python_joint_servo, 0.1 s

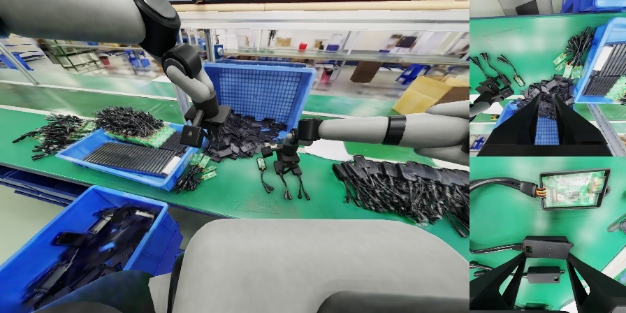R joints -68 50 -79 -110 5 48 -58, 451 -156 22, -1 0 -100, 100 2 -1, 68. L joints -109 59 -88 -107 -24 -61 -50, 381 124 238, 15 -5 -99, 25 97 0, 26. Torso joints 520. Base. Camera 62 61 482, 70 0 -72, 1 -100 0
right.servo_j([-1.178, 0.869, -1.381, -1.919, 0.082, 0.838, -1.008])
right.gripper.move(0.068)
left.servo_j([-1.900, 1.021, -1.527, -1.865, -0.414, -1.061, -0.869])
left.gripper.move(0.026)
torso.move(0.520)
base.move(0.000, 0.000, 0.000)

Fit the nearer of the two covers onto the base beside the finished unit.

right.servo_j([-1.179, 0.869, -1.382, -1.920, 0.079, 0.838, -1.005])
right.gripper.move(0.081)
